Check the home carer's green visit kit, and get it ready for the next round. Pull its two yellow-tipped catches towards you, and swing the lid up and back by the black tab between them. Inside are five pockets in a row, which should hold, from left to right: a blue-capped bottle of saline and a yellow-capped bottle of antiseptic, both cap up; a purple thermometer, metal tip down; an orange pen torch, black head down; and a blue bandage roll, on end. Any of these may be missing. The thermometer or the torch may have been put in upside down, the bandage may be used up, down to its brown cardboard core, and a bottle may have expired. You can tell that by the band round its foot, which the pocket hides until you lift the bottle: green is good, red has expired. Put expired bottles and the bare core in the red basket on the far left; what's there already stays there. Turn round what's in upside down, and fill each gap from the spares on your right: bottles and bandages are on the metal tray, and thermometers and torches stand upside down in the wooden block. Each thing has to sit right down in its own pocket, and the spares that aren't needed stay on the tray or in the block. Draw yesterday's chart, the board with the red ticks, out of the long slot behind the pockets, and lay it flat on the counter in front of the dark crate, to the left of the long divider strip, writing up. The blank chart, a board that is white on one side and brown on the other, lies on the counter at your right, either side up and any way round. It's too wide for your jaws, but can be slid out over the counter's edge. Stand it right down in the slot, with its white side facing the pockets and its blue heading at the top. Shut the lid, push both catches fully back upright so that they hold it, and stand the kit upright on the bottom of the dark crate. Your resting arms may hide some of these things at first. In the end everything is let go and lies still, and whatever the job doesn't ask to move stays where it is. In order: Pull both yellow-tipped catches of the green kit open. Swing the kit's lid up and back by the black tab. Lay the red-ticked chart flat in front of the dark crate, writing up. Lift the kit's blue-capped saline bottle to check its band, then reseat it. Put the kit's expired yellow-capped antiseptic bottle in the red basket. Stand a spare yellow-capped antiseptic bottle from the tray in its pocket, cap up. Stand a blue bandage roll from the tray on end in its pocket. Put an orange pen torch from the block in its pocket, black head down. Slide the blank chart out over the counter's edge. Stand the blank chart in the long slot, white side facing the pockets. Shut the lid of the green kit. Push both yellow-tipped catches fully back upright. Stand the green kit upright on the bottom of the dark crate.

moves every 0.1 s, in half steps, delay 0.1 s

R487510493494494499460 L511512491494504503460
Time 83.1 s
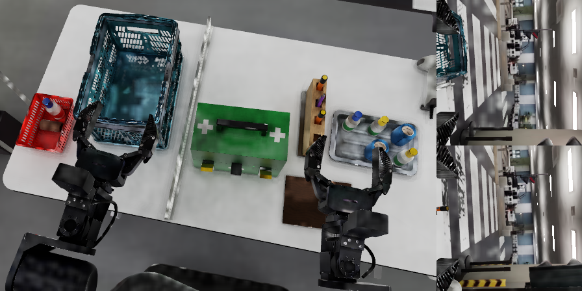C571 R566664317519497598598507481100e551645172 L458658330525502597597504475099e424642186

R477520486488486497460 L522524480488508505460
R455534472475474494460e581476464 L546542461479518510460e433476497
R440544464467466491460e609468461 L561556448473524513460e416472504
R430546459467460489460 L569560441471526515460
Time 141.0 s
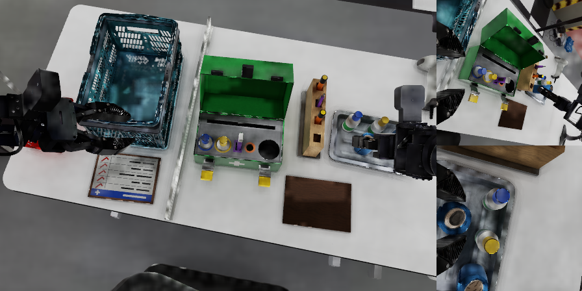C571 R597716332501591542600499499046e607624233 L458665318574565520526501403044e367587240

R500500500502500500492
R500500500500500500492
hold
hold
hold
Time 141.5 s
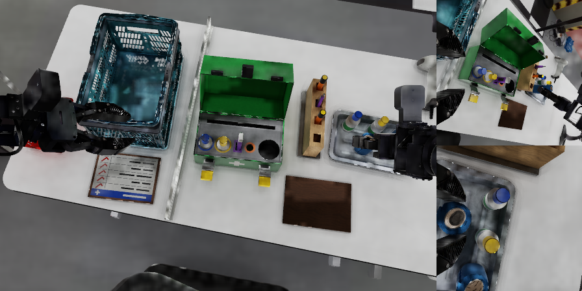C571 R597716332501591542600499499046e607624233 L458665318574565520526501403044e367587240

hold
R500492500
R500486500
R500454502
R504426502
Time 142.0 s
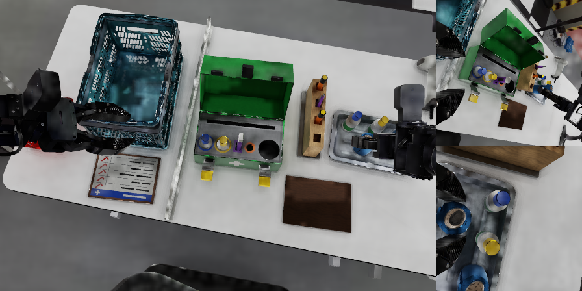C571 R596715331501591541600500499046e608624233 L458665318574565520526501403044e367587240

R503394506
R500378504
R472384485
R448398461
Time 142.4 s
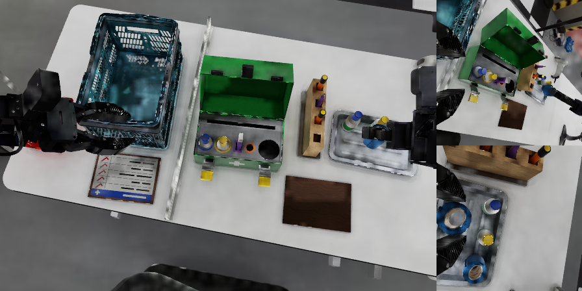C571 R595694330501591541600500498046e612619231 L458665318574565520526501403044e367587240

R420428448502490500490
R414444448502482500490
R403470469502458500490
R401492490502440500490
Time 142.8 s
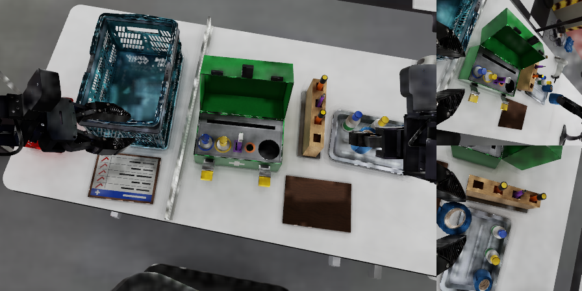C571 R579681320496591542600500509046e614619228 L458665318574565520526501403044e367587240

R394500502500434500490
R390500505502430500490e496466559
R390500505502428500490e504448560
R398506502502426496490
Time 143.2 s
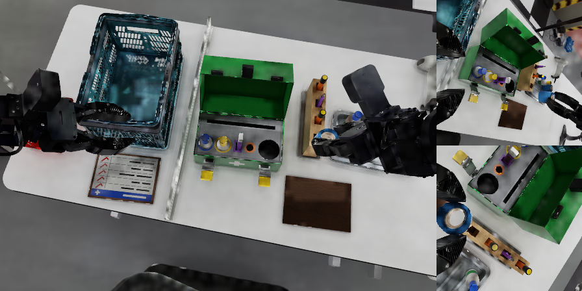C571 R556681320475590536584501555046e611616237 L458665318574565520526501403044e367587240

R408518505502438496490
R412530505502450498490
R434556506500472498490
R455574512500490498490
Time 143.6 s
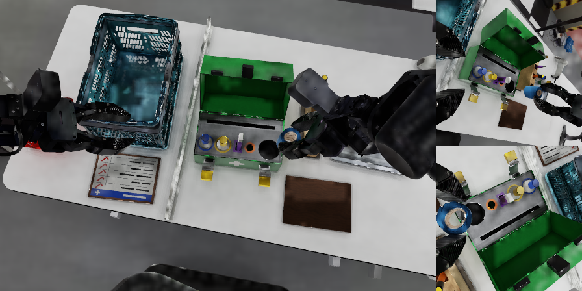C571 R538686321464590525555499583046e608610247 L458665318574565520526501403044e367587240

R473562507
R482542502
R494518505
R498504504
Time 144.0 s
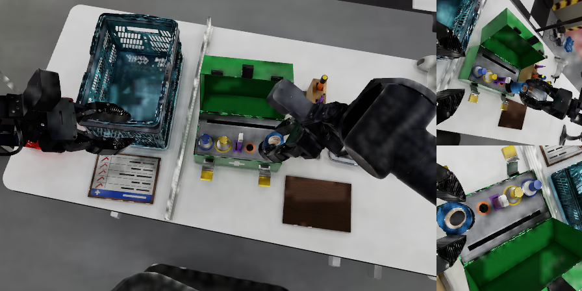C571 R532696323464590523553499585045e603614251 L458665318574565520526501403044e367587240

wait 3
R500504500
R498508500
R498512500
R498512498
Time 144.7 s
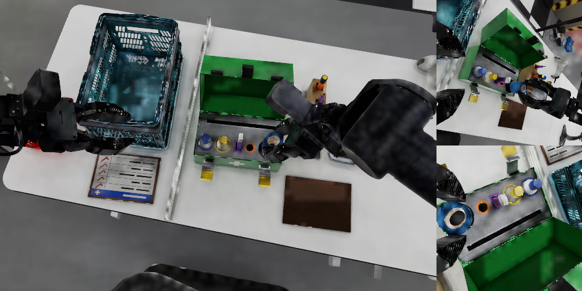C571 R532697323464590523553499585045e603615251 L458665318574565520526501403044e367587240

R500510498
R500510500
R500510500
R500512498
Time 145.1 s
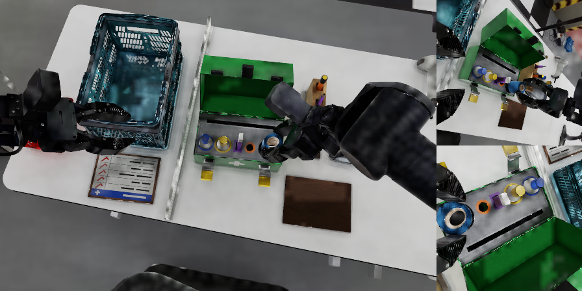C571 R532699323464590524553499585045e602616251 L458665318574565520526501403044e367587240

R498512498
R498512498
R498512500
R500514500
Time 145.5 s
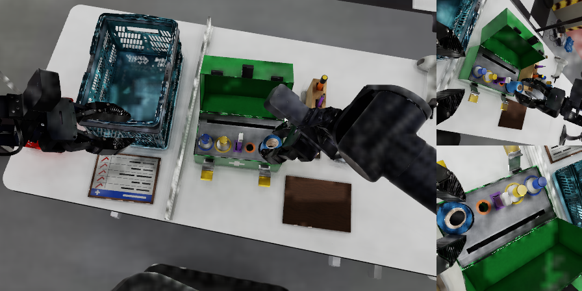C571 R532701323464590524553499585045e602616251 L458665318574565520526501403044e367587240

R500516498
R500518498
R500514498
R500514498
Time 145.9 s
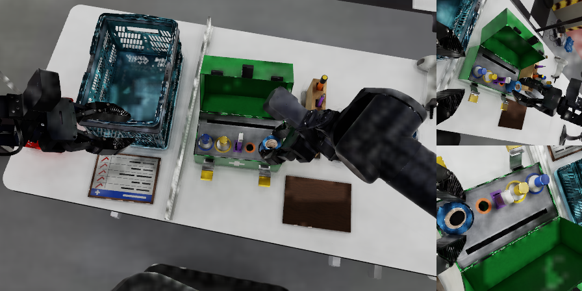C571 R532704324464590524553499585045e601617251 L458665318574565520526501403044e367587240

R500514498
R500512498
R500514498
R500516500
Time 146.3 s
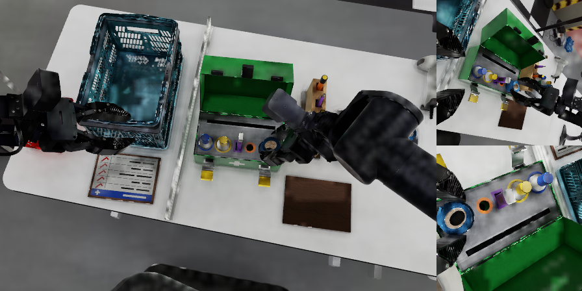C571 R532706324464590524553499585045e600618251 L458665318574565520526501403044e367587240

R500514498
R500506498
hold
hold
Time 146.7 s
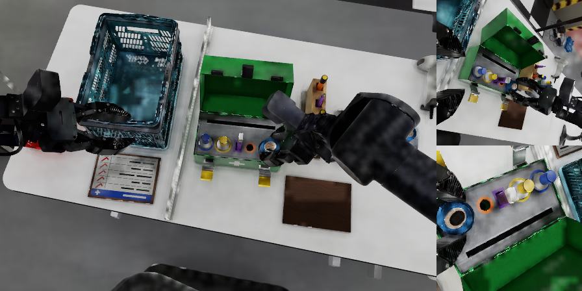C571 R532708324464590524553499585045e600619251 L458665318574565520526501403044e367587240

hold
R500500500498500500514
R500500500498500500513
R500500500500500500510
hold
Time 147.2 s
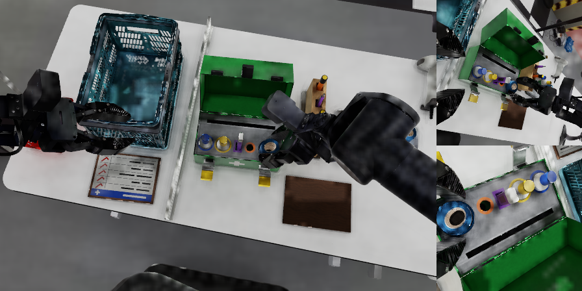C571 R532708323464590523553500585054e600619251 L458665318574565520526501403044e367587240

hold
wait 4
R502476500
R502454502
R507408509
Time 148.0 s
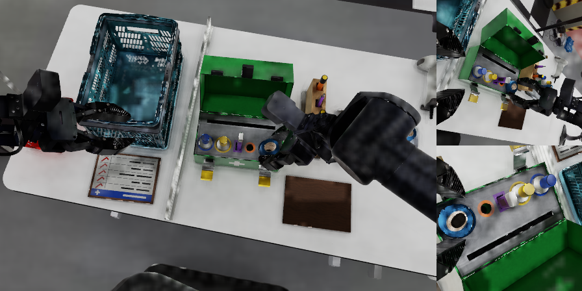C571 R532706322464591522553500585057e601617251 L458665318574565520526501403044e367587240

R511374509
R548382513504502500500
R584406512504506500500
R588454517502532500473
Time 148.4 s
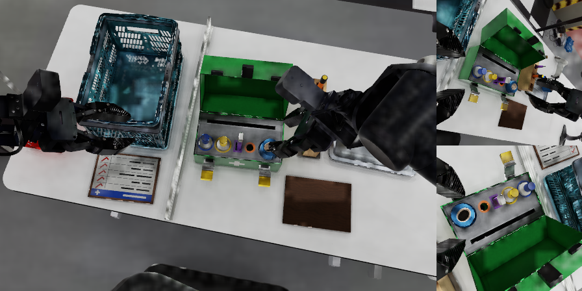C571 R538685323464590523553500585057e606611251 L458665318574565520526501403044e367587240

R563480530502552500473
R543502530498564502480
R538508534498572504493
R536512535499574506500
